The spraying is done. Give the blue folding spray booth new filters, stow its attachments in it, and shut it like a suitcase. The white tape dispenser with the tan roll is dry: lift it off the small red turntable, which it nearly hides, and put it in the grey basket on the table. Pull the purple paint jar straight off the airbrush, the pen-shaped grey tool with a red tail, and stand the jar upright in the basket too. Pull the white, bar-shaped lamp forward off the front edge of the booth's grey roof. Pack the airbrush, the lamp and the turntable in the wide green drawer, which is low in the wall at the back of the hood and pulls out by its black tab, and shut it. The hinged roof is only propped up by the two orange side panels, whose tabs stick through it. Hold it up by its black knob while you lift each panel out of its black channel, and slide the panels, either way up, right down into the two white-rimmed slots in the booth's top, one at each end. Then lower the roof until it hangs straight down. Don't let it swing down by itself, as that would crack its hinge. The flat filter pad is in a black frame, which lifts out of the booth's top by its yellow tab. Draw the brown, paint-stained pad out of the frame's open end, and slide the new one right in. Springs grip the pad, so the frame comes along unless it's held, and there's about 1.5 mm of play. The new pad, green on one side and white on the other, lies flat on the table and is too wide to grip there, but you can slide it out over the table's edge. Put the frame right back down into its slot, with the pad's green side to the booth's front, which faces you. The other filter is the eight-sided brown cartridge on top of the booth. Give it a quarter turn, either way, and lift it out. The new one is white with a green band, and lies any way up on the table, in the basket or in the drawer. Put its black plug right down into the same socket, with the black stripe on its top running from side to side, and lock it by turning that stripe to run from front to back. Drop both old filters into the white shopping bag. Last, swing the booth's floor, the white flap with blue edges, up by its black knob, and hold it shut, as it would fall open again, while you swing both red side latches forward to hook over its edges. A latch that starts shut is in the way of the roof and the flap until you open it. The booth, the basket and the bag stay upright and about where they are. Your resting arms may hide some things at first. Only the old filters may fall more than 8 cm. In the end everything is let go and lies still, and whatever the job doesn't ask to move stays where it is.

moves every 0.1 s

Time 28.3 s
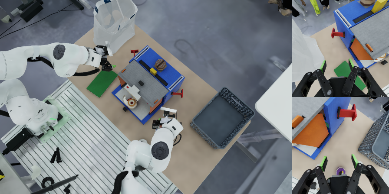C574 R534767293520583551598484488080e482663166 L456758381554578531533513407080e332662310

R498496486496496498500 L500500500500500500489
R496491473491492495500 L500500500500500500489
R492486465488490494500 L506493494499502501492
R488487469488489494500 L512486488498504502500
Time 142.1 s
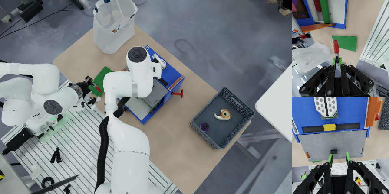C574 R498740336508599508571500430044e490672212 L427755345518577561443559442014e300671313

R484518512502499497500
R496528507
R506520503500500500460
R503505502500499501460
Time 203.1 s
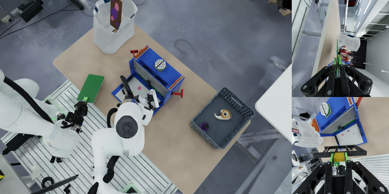C574 R487724313501584554539549422035e488664161 L416777328522522595491403524006e347663303

L503478509488486498494
L501482509488486497494
L501481509488486497494
L499479510487486497494
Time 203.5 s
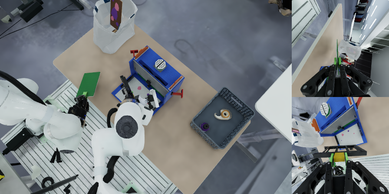C574 R487724313501584554539549422035e488664161 L417768332504538592479410538006e335662312

L497480510488486497494
L496480510488486497494
L494481510488487497494
L492481511487487497494
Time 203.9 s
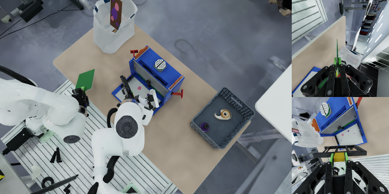C574 R487724313501584554539549422035e488664161 L415760337488555583466419548006e325663317

L490481512487487497494
L489482511487487498494
L487484510487487498494
L486485511487487498494
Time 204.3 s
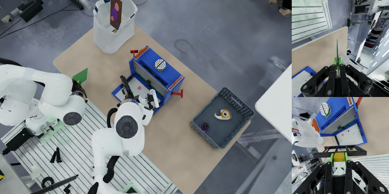C574 R487724313501584554539549422035e488664161 L410752342476570567452431555006e315666321

L486484512486487497494
L486485511486487497494
L485486510487487498494
L486487510487487498494
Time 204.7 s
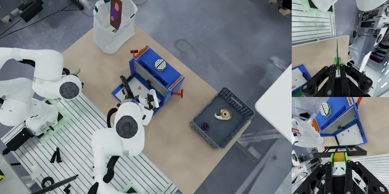C574 R487724313501584554539549422035e488664161 L404746347468583546438445556006e308669324

L488486510487488497494
L489486511486488496494
L489487510487487497494
L491487511487487497494e497501495
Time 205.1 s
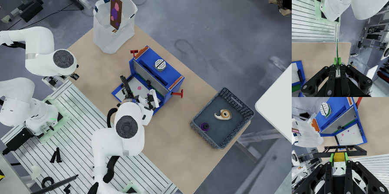C574 R487724313501584554539549422035e488664161 L399740352466592522425460553006e303671325

L493486510487487497494
L496486510487487497494
L499487510487487497494
L502487510487487497494
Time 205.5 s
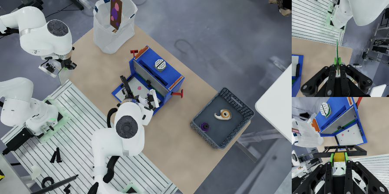C574 R487724313501584554539549422035e488664161 L397735357470595497414474543006e304670324

L502486511487486497494
L506485511488486497494
L510485510488486497494
L515485510488487498494
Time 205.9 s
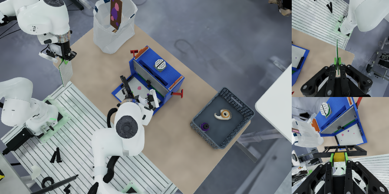C574 R487724313501584554539549422035e488664161 L399729362478594474405485528006e309668325

L517484511487487498494
L520483511487486498494
L522483511487486497494
L526483511487486497494
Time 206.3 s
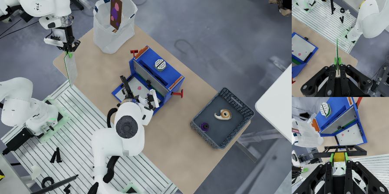C574 R487724313501584554539549422035e488664161 L407722367490588454401493510006e321665327

L530483511487487498494
L532483510487488498494
L533482511488488497494
L520488507492492498494
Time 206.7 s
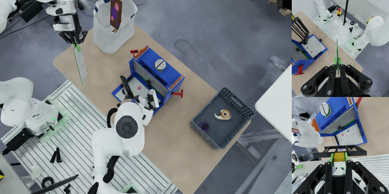C574 R487724313501584554539549422035e488664161 L419716372503579438400498493006e337664329

L520489506493493498494
L528487506491491498494
L526489509491491498494
L527489508492493498494
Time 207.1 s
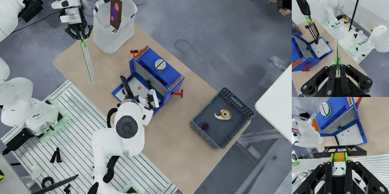C574 R487724313501584554539549422035e488664161 L429712375513571430402499481006e350665330

L529485508490491497494
L525487509491492498494
L528490508492493497494
L531486508491491496494
